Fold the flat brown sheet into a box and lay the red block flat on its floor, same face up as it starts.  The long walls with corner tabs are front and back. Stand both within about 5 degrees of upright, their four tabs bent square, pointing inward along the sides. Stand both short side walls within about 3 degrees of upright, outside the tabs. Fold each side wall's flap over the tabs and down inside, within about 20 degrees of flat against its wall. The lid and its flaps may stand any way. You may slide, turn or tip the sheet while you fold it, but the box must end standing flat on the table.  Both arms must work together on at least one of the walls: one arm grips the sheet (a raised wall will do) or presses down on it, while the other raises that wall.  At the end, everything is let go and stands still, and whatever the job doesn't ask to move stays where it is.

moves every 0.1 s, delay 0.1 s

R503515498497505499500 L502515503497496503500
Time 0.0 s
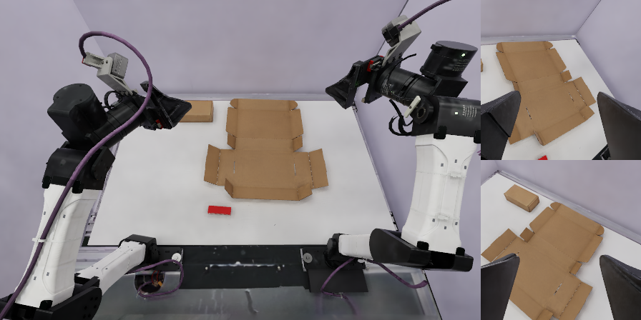C559 R570592369448525582584500554090 L468600353557509581575454452091

R506530496494509498500 L504530506495492507500
R508540494492513497500 L505541508492489509500
R507536491494514496500 L504545507492488511500
R505530490496514496500 L500542508493486512500
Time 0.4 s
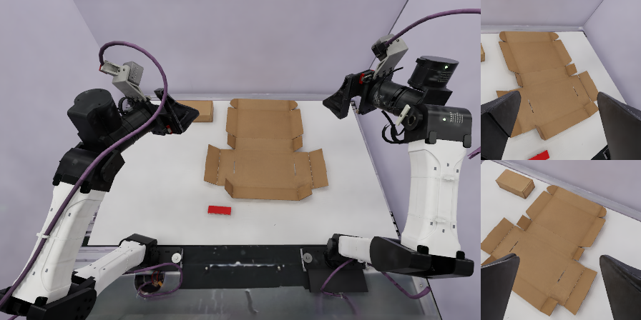C559 R572605367454535582588505547090 L471609354554517582579455458091

R505529491497514496500 L500540508494486512500
R505531492497513497500 L502540507494488511500
R505532493496513498500 L505541507494489511500
R504532494496512498500 L507543507493490511500
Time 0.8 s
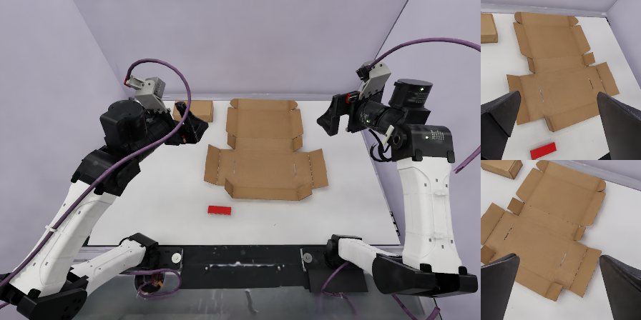C559 R572621362465546581593506536090 L474623355543531585587461470091

R503531494496512498500 L509543507493491510500
R502532494497512498500 L510542506493491509500
R502532494497512498500 L510540506493491508500
R503532494497512499500 L512539506493491507500
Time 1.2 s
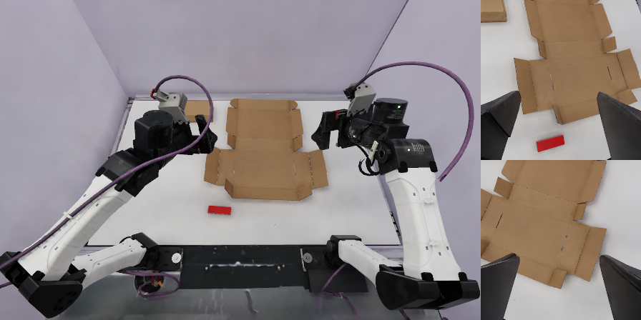C559 R572633358472555579596507529090 L478636355536542583592469475091

R503531495497512499500 L512539506493491506500
R502531496497512499500 L512540505493491506500
R501532496497512499500 L513540505493491506495
R501532496497512499500 L514539506494491506495
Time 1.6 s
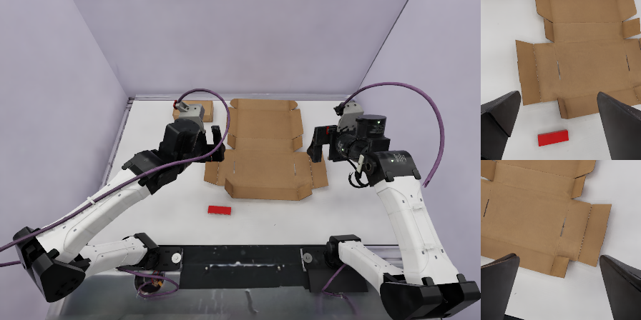C559 R572647354480563575598507520090 L483650355528554580595476482090

R501532496497513499500 L514538506494491506500
R501533496497512499495 L514539506494492506500
R499533496497511499495 L514539505494492506500
R500534496497510499500 L515539505494492506500
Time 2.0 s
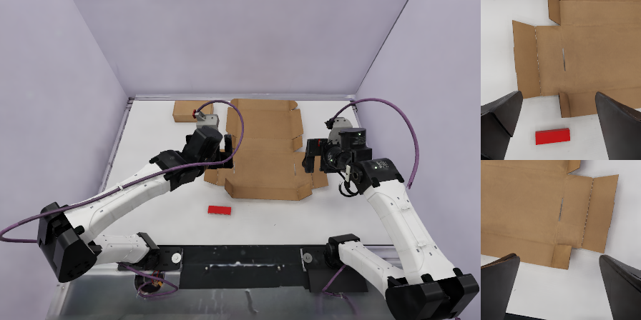C559 R572661350488571569599507511088 L488664355519563575598484488087

R500520500500508499500 L510525505497493504500
R500520501500507499500 L510523505497494504500
R499519501500507499500 L510518506498494503500
R498524499499506499500 L512519506498494504500
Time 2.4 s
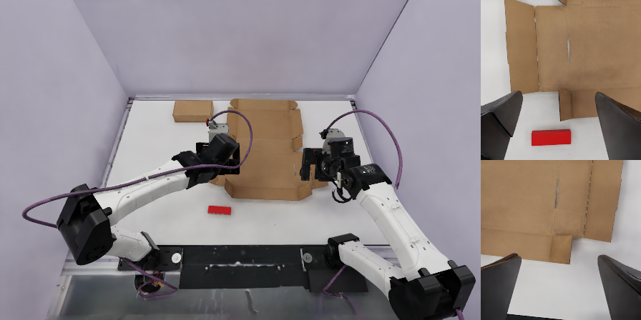C559 R572671346493576564600506504086 L491676354512571570599491492087

R498524498498506498500 L513518506498495504500
R499516502499505498500 L510510506500495502500
R500512504500505499500 L507504506501495501500
R500509505501505499500 L506501507501495501500
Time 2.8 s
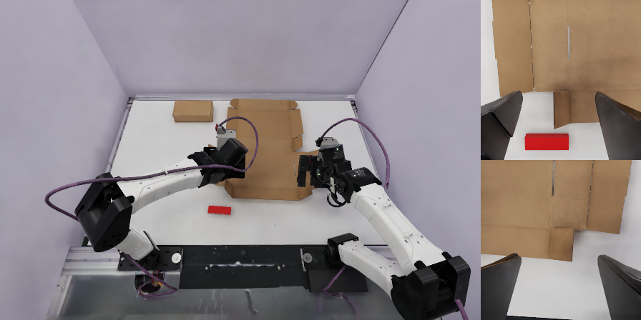C559 R571680344496580559600504501086 L494684354507575566600496494087

R501509503501504499500 L506501507501496501500
R500508503501504498500 L505502506501496502500
R500507503502503498500 L503503504501496502500
R500507503502503498500 L504502504501496502500
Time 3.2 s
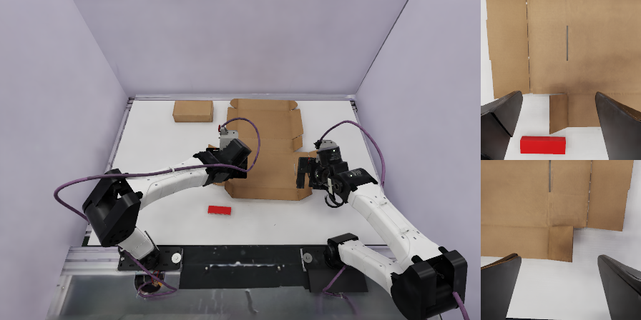C559 R571683343498582557600504499086 L495686355505576565600497496087

R500507503501503499500 L504501505501496502500
R501505504502503499500 L503499505501497502500
R500502505502502499500 L502497504501497501500
R500500505503502499500 L500496503502497501500
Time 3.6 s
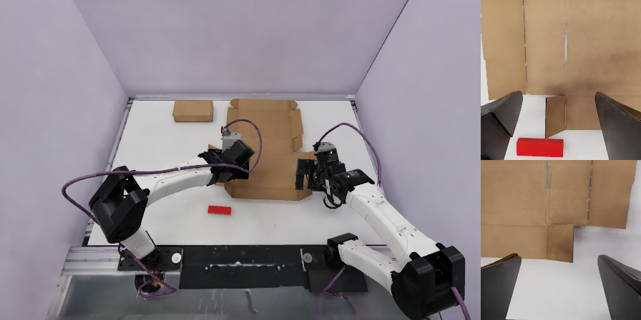C559 R571686342499583556600503497086 L497689355503577564600499497087

R500498505503502499500 L500494504502497501500
R500498505503502499500 L500494504502497501500
R500498505503502499500 L500494504502497501500
R500498505503501499500 L500496503
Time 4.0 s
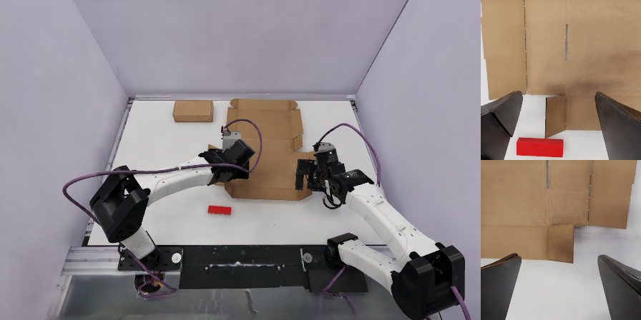C559 R571686342499582557600503497086 L497688355502576564600499497087

R501499504 L499498501
R501500502
hold
hold
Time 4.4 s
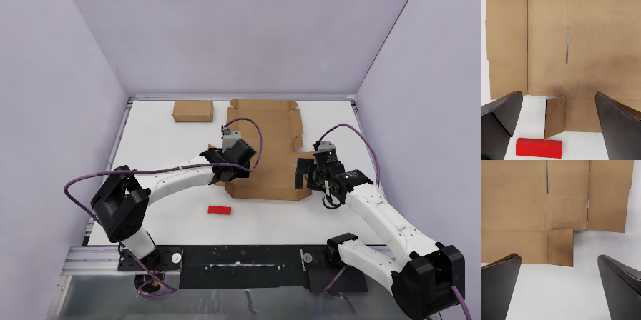C559 R571685344500581558600503496086 L496687356500576565600500499087

hold
hold
R497513500501500500500
R495524500502500501500
R493530501
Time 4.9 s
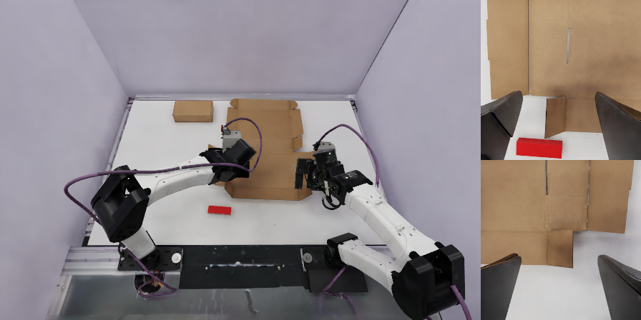C559 R571687343500581559600502496086 L496687356500576565600500500087

R495525501
R496515505503501501500
R497510504504501501500
R498508503
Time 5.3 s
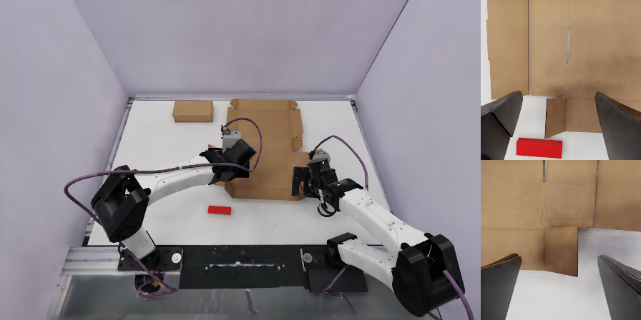C559 R570697342500582558600502496086 L496687356500576565600500500087

R499505502
R500505501501501501500
R500505501
R500507500500500500500
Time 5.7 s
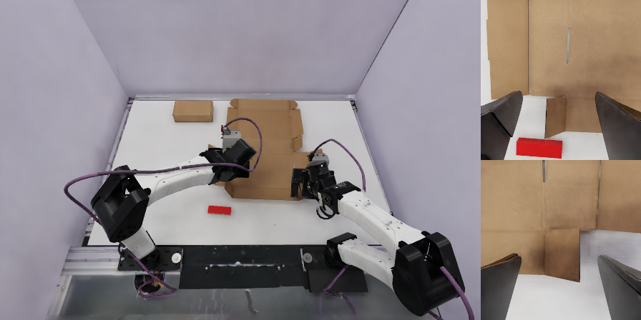C559 R570699341500581559600503496086 L496687356500576565600500500087

R500509498
R500507499
R500504500
hold
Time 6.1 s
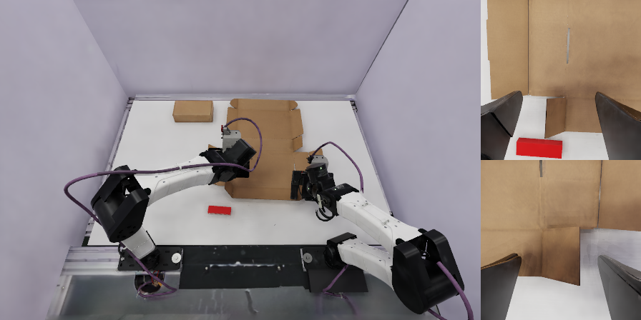C559 R570702340500581558600502496086 L496687356500576565600500500087

R499499502
hold
hold
hold
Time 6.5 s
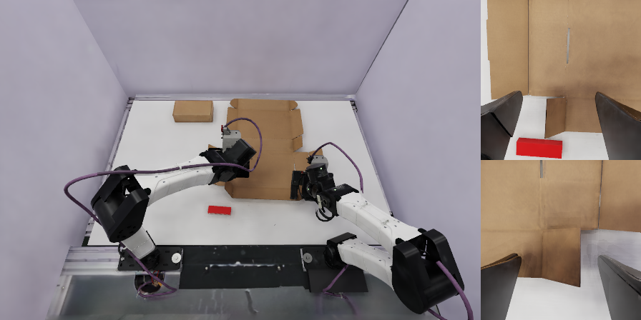C559 R570702341500581559600503496086 L496687356500576565600500500086

R495499501500502500478 L501501501
R491499502500504500478 L502501501
R486499502500502500464 L502502501
R483496504500500501478 L502502501
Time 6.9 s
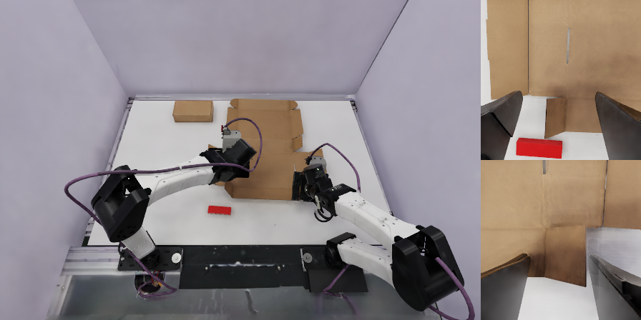C559 R568703339501582557600501496059 L496688356500576565600500500087

R487492506502500501465 L502502501
R491490508503501502479 L502502501
R496490508503501501468 L502502501
R497491508502501501482 L502502501
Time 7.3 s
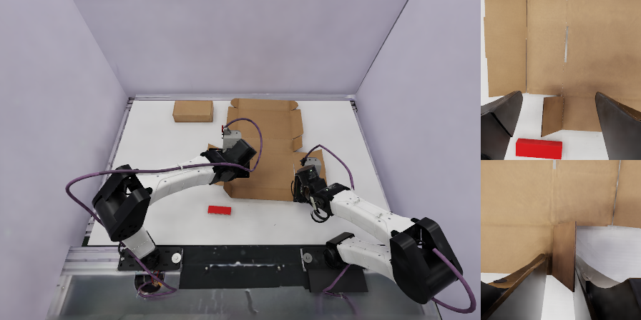C559 R565704339501583556600501497022 L497688356500576565600501500087

R497491508502501501481 L502503500
R497491507502501501495 L502503500
R498492506494500501500 L502503500
R500495504485500501500 L501504500
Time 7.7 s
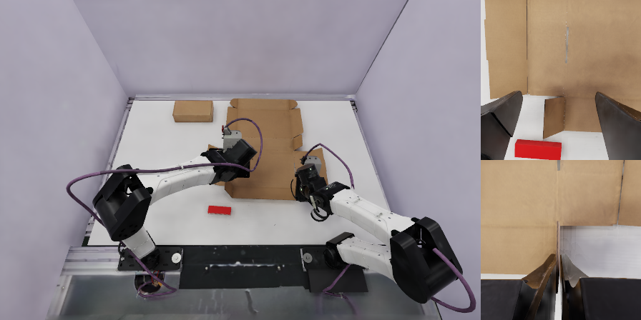C559 R565702341501582557600502496002 L497688356500576565600500500087

R501498501477499501500 L501504500
R502502495472498501499 L501504500
R504505487469497501499 L501505499
R504505483468496501499 L500505499
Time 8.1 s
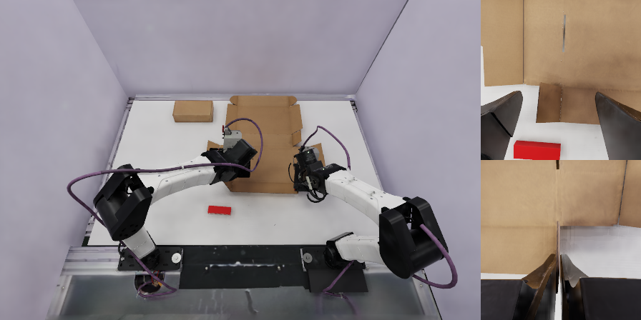C559 R564700346501590544600502494002 L497688357500575566600500500086

R504503483467497502499 L501514494501500499500
R504502483468497502499 L502521490501500498500
R504502481474498502499 L501523489
R504502484479498502499 L498522488
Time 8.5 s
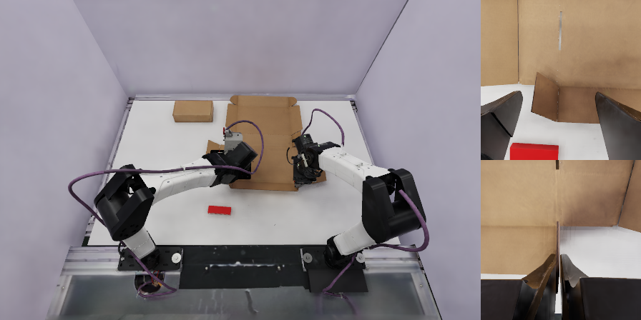C559 R564701348501598521600501494002 L498691355502575566600499498087

R504501487482499502499 L497518491
R503500492484499502499 L496518491
R503501494485500502499 L495517491500498501500
R503501491488500502499 L495512494
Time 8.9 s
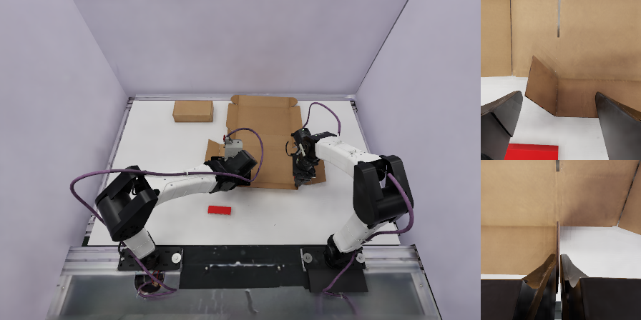C559 R564701349500600510600500495002 L498696352503576565600498497087

R503500488490500502499 L494511495
R503500486492500502499 L492513495
R503499486493500502499 L492515493
R503499486493500502499 L492515493
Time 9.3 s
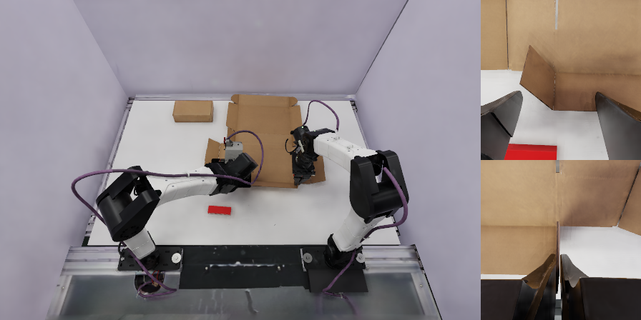C559 R563701350500600507600500494002 L499698351503576565600498497087

R503499486493500502499 L493513494
R503499488494499501499 L492511496
R501500490495499501499 L493508497
R500500494497499501499 L492507498
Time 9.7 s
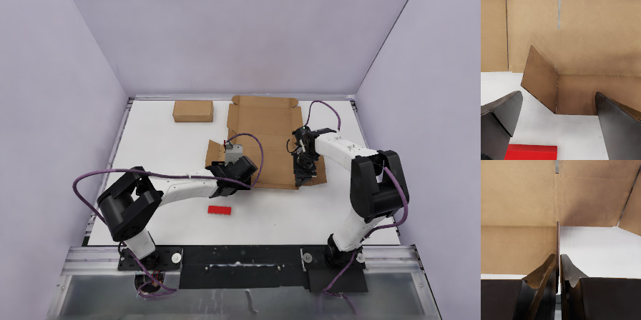C559 R564701348499600503600501494002 L499699350503576565600498497086

R500500497 L492507497
L492507497
L492507497
L493506498
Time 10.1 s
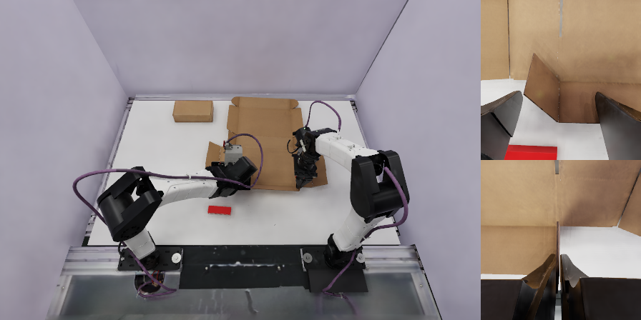C559 R565701347499600501600501494002 L498700349502576566600499498086

L496503499
hold
hold
hold
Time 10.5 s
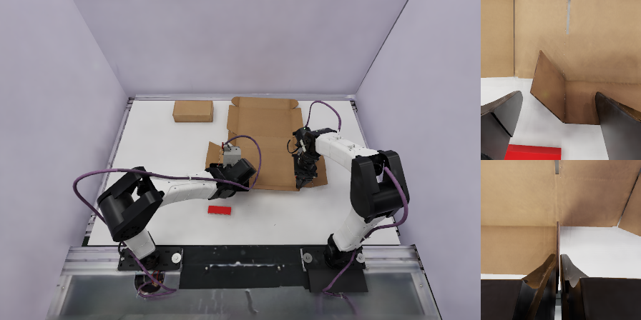C559 R565701347499600501600501494002 L497701349501575566600499500086

hold
L502500507499502500478
L503500513499503501478
L506500513499503500464
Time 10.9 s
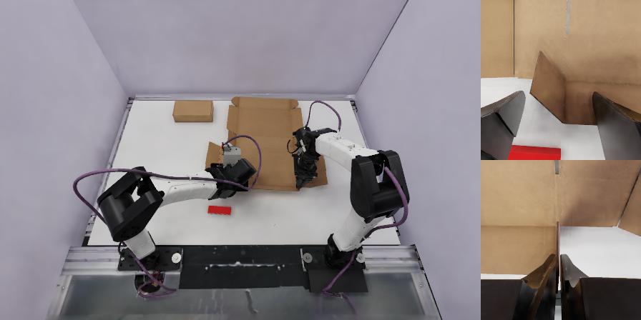C559 R565701347499600501600501494002 L497701349501575566600499499073

L509497511499503500478
L510493509500502498465
L510492507500502498479
L507493506500502498485
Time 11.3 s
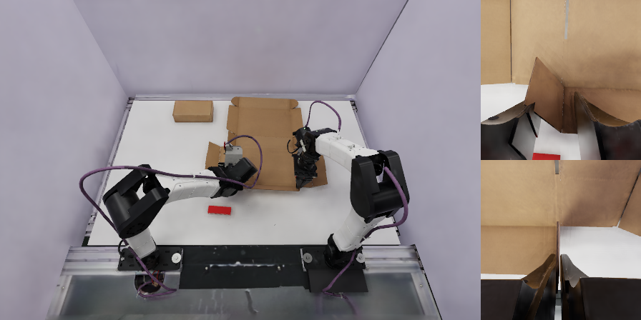C559 R565701347499600500600501494002 L497703351500575566600501499032

L506494505
L506494505
L506494505
L505495504499502498483
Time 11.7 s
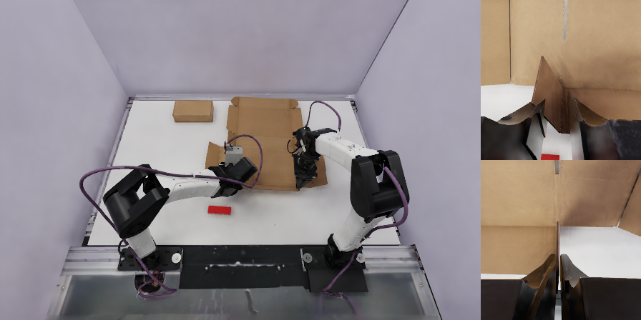C559 R565701347499600500600501494002 L498702351501575566600501499024

L503497503499502499483
L501499501499501500489
hold
hold
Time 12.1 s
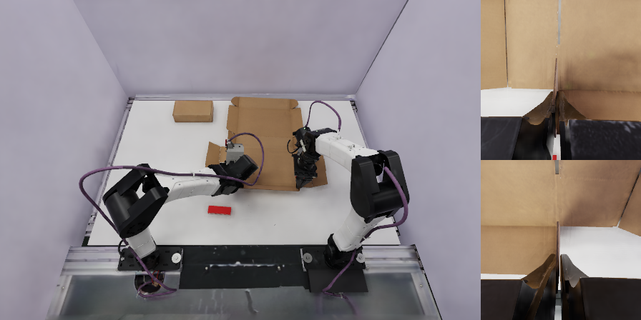C559 R565701347499600500600501494002 L499701352502575566600499497004

hold
R500501500500500500529 L499501499500500500496
R500501500500500500529
R500501500500500500525
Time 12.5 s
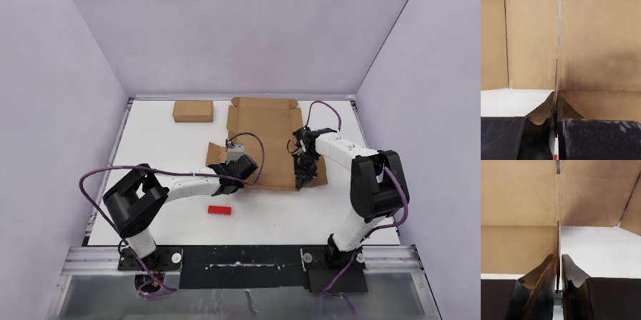C559 R565701347498600500600502495017 L499701352502575566600500497002

R501501500
hold
hold
hold
R502489495497500498512
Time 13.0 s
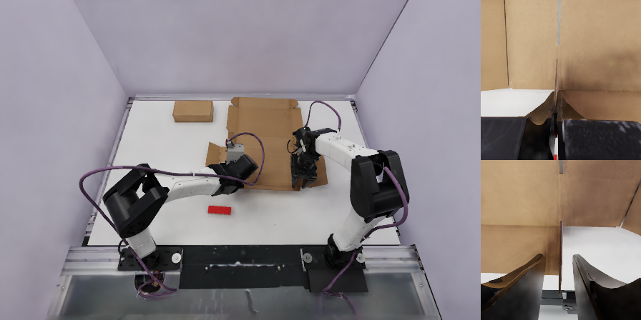C559 R564701347498600500600502495030 L499701352503576565600500497002

R504477491494500498512
R503464499497500498515 L499502500494500501499
R502454508500500499507 L498503501488500501499
R501454511502500500505 L498504501484500502499
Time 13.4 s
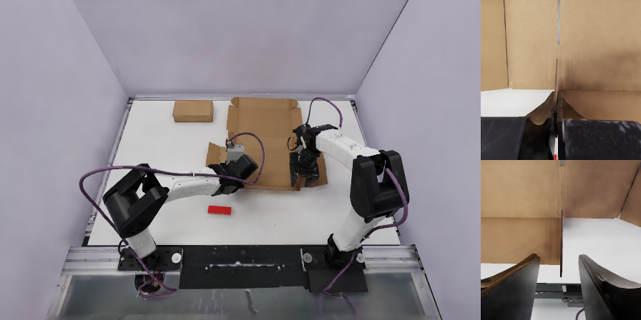C559 R564696348498600499600502495045 L500701352503576565600499496002

R504466520503499499509 L497504500481500502499
R508479527502499499509 L496505496480501503499
R510489536502498498506 L495505492479502504499
R509496527 L495505491483502503499
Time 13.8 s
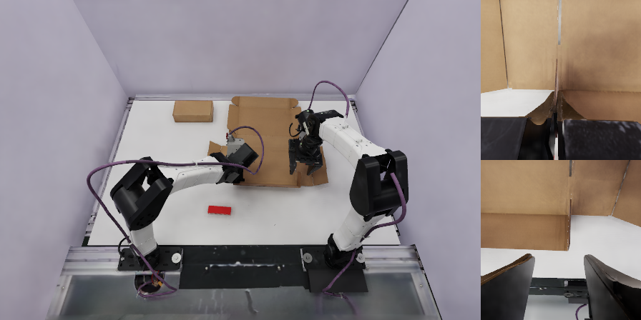C559 R564687356497600504600503496055 L500702355502585553600498498002

R509497528501499498508 L494505490482502504499
R508495531502499498508 L493505489480502504499
R509492541503499498506 L494505490478502504499
R509495546504500498509 L493504491478502504499
